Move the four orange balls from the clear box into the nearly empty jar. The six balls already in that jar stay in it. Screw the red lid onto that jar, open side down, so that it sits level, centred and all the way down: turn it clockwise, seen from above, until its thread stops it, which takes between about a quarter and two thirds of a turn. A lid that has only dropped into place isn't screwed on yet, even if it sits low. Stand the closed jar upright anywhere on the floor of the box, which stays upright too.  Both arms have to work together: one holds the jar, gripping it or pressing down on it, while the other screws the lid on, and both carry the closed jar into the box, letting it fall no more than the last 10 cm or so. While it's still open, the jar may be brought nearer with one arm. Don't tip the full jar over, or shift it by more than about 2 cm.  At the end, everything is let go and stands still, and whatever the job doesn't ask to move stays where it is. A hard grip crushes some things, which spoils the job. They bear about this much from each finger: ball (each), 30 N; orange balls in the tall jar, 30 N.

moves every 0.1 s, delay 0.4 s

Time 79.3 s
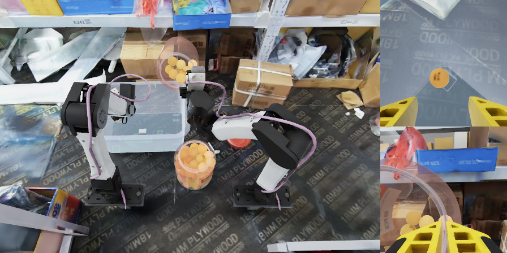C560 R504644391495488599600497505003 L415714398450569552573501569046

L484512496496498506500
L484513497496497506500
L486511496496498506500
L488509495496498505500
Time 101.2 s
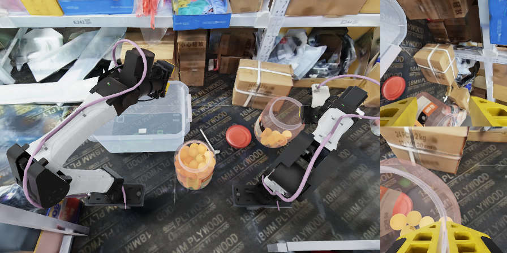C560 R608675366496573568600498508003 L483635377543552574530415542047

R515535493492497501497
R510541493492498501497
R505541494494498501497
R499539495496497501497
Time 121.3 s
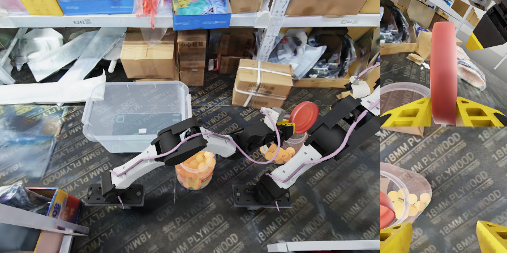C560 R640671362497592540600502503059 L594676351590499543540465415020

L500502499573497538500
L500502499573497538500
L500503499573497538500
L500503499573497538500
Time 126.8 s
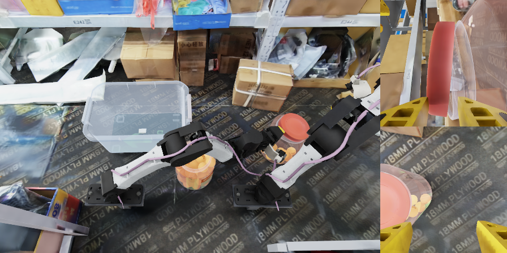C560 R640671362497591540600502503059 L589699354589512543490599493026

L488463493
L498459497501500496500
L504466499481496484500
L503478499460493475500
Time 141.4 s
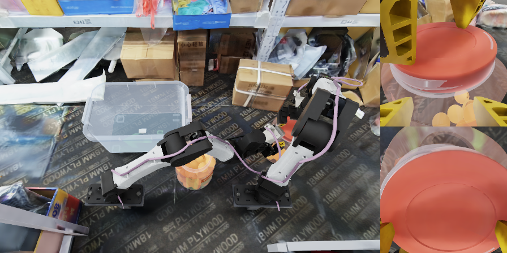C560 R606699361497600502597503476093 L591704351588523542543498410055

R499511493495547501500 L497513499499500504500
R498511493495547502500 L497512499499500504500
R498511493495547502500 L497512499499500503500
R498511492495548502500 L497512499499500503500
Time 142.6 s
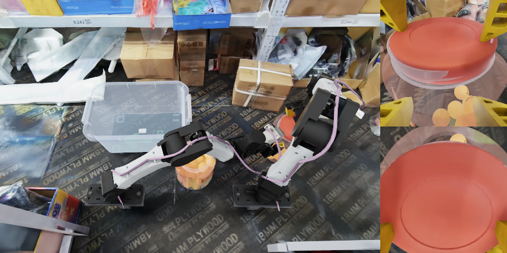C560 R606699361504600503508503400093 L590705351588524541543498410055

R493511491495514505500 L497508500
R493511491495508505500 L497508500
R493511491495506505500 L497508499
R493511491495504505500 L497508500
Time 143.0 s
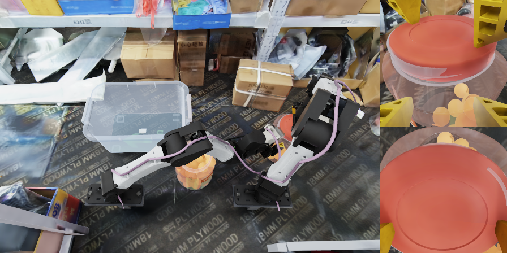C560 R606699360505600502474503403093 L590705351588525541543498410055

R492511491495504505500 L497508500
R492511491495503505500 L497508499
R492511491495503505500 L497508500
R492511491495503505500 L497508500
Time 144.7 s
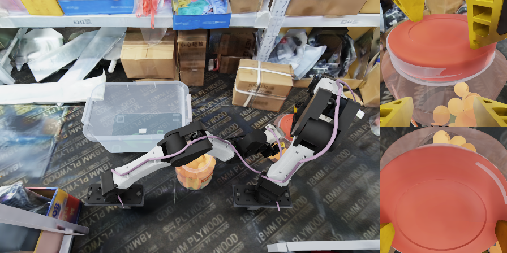C560 R607699360504600502468503405093 L591705352587526541543498410055

R494512492495501504500 L500502500
R494512492495501504500 L499505500500500501500
R494511492495501504500 L498508499499500502500
R494511492495501504500 L498508499
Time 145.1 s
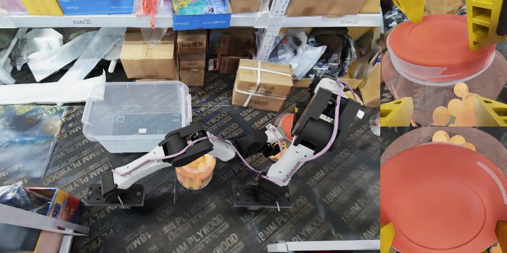C560 R607699361505600502468503405093 L592705352588525541543498410055

R494511492495501504500 L498508499
R494511492495501504500 L498508499
R494512492495510504500 L498508499
R494511492495518504500 L498508499
R494511492495526504500 L498508499
R493511492495530504500 L498508500
R493512492495524504500 L498508500
R493512493495516504500 L498508499
R494512493495510504500 L498508499
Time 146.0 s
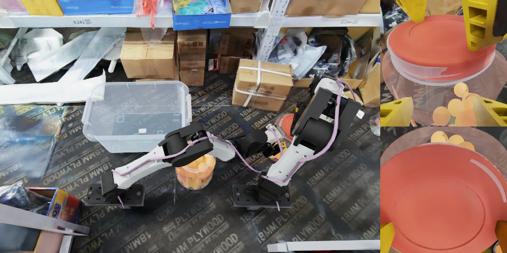C560 R607699360505600501459503409093 L592706352588525541543498410055

R494511493495507504500 L498508499
R494511493495505504500 L498508499
R494511493495504504500 L498508499
R494512493495503504500 L498508499
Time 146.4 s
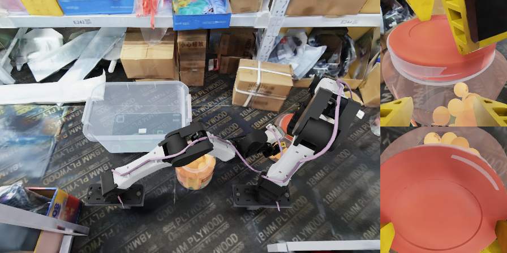C560 R607699360505600500444503417093 L592706352588525541543498410055

R495511493495503503500 L498508499
R495511493495502503500 L498507499
R495511493495502503500 L498508499
R495511492495502503500 L498508499
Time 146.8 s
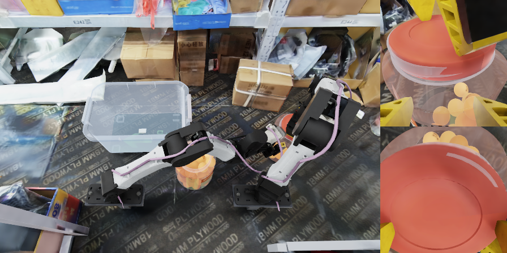C560 R606699360504600501442503418093 L592706352588525541543498410055

R495511492495502503500 L498508499
R495511492495502503500 L498508499
R495513492495502503500 L498508499
R495515492495502503500 L498508499
R495515492495502503500 L498508499
R495515492495502503500 L498508499
R495515492495508503500 L498508499
R495515492495513503500 L498508499
R495515492494518503500 L498508499
R495515491494521503500 L498508499
R495515491494517503500 L498508499
R495515491494512503500 L498508499
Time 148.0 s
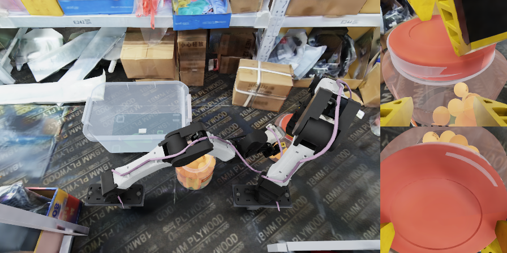C560 R606699361504600501440503420093 L592706352588525541543498410055

R495515491495508503500 L498507499
R495515491495506503500 L498508499
R495515491495505503500 L498508499
R495514492494504503500 L498508499
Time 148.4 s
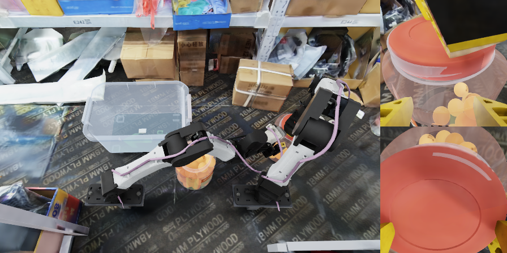C560 R606699361504600500430503429093 L592706352588525541543498410055

R494515492494504504500 L498508499
R494515492494504504500 L498508499
R495514492495504504500 L498508499
R495514492495504504500 L498508499
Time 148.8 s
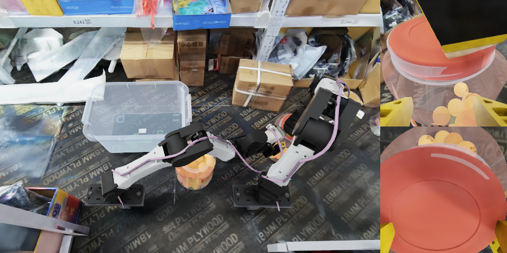C560 R606699361505600500429503430093 L592706352588525541543498410055

R494514492494503504500 L498507499
R494515492494503503500 L498507499
R494514492495503504500 L498508499
R495514492495504504500 L496496497500500500509
R495514492494503504500 L494485495500500498509
R494515492494503504500 L489478493498500503521
R494514492494503504500 L486467492497499507516
R497504496498503502500 L495438495499499498512
R497505496498503502500 L512407502504499485500
R497505496498503502500 L523395507506499477500
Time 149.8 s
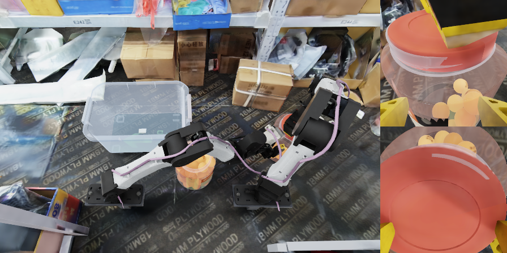C560 R606699361505600500428503430093 L587716350584537540543499410071

R497505496498503502500 L526401508507499475500
R497505496498503502500 L525411507507499476500
R497505496498502502500 L524413507507499476500
R497505496498502502500 L525411508507499475500
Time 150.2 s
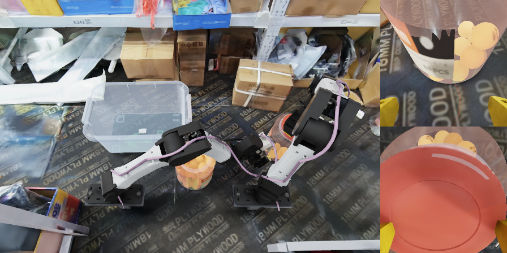C560 R606699361505600500428503430093 L579722347575555537543501410082

R497505496498502502500 L525413508507499476500
R496505496498502502500 L523420507507499477500
R499495500501502500500 L515436504505499483500
R499484500 L506456500503499489500
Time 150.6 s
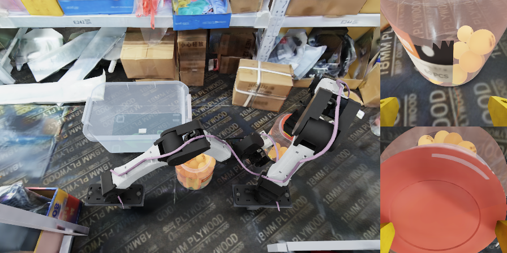C560 R606699361505600500428503430093 L580720347576554537543501410082

R499474499 L497477496501500496500
R509471504501494500500 L491492493499500501507
R521470512502487499500 L488501493498500504507
R519476511503466498500 L487503494498501505507
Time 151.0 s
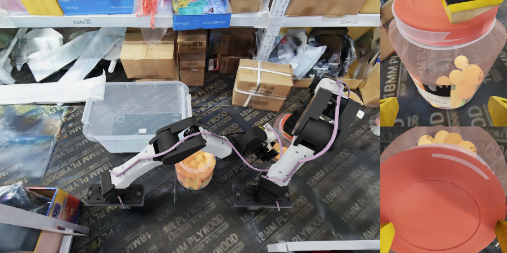C560 R606699361505600500428503431093 L584703349582543539544498410082

R512488504500449499500 L487501496498502504500
R502495498498435499500 L489499499498504503500
R501495499498428499500 L490498502499506503500
R502495502500425499500 L492498504499508502500
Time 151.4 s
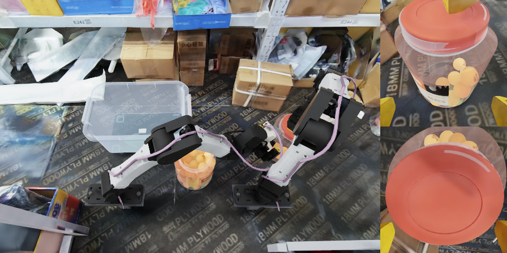C560 R610692364505600503435506424093 L580703347580547538544498410090

R503494503500423499500 L491498508500508502500
R503494503501422498500 L492498511501508501500
R503493504501422498500 L494498509501509501500
R504493505502422498500 L497498508502510500500
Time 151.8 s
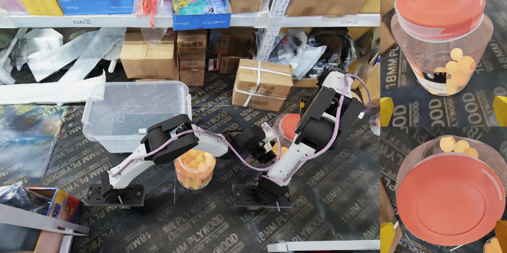C560 R611692362503600503492503400093 L577703345579551533540497408092

R504493504502422498500 L498499507502511500500
R504493504502422498500 L501498508502511499500
R504493505502421498500 L503499509502511499500
R504493505502421498500 L507499510502511498500
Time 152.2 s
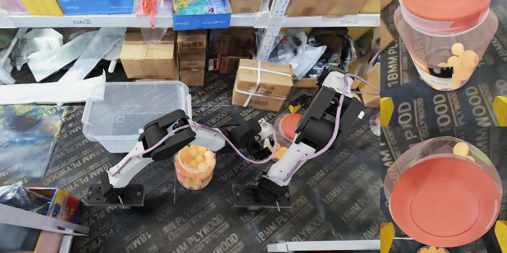C560 R612692363500600504560503420093 L574704348580554527534496406092

R504493505501421498500 L510501510503511498500
R507493500505440499500 L511508510502511499500
R511494495509459500500 L510519509502511500500
R515495489514473503500 L509529508501511502500
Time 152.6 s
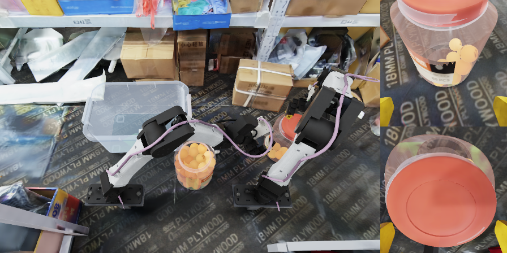C560 R612692364497600503598504481093 L574703351581555520527496404092

R517493486518479506500 L508533508500511503500
R517488488522480506500 L510531509500511502500
R516488490525480507500 L511527509501511501500
R513489490525480507500 L511526509501511501500
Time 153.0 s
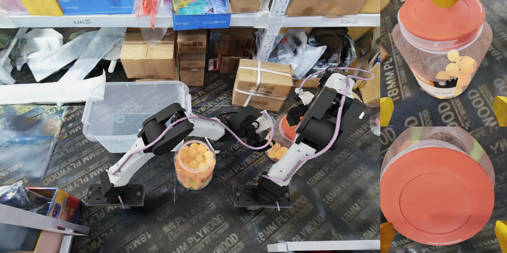C560 R614694360492600503596507528093 L577701354584552514518497402092

R513490490526480508500 L511527509501511501500
R511493492526480507500 L510529508501511501500
R509498492525479508500 L509530508500511501500
R503515495523480509500 L507530506500510502500
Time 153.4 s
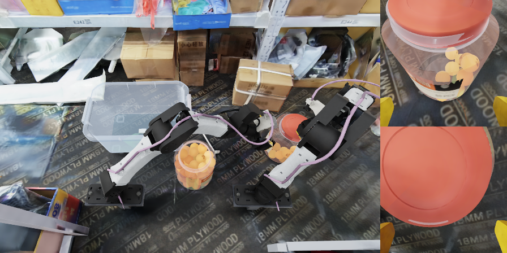C560 R620695352482597517591510540093 L580705356584553507510497401092

R500528498521481510500 L506529506500509502500
R497523503518485507500 L503526503500507502500
R498522508516489503500 L502525503500506501500
R500519511514492501500 L501525503500506501500
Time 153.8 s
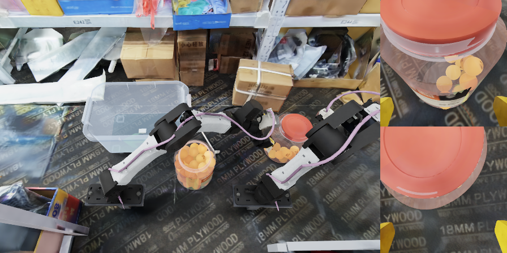C560 R625696347471590533584507554093 L584708359585553500502497400092

R501521511512494500500 L502524504500505501500
R501521510510495501500 L501524505500505501500
R502513508508497500500 L499523504500504501500
R504508508508498500500 L499523503500504500500
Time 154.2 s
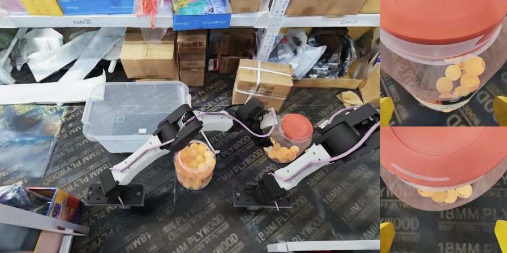C560 R623706346461583539576506564093 L586709360584553496497497400092

R503506507507499500500 L499523503500503500500
R502507506507499501500 L500522503500503500500
R500507506506499502500 L500522504500503500500
R501505506506499502500 L500520504500503500500
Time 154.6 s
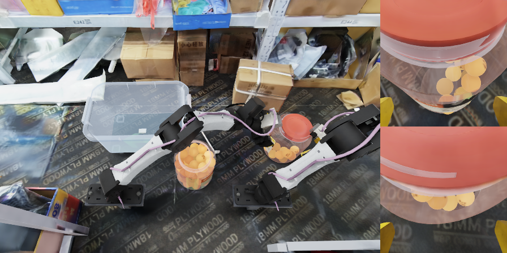C560 R622713347458581541574504567093 L586710360584554494495497400092

R501505506506499501500 L500521504500503500500
R501504505506499501500 L499521504500503500500
R500503505505499501500 L499522504
R500500505504500502500 L498522503
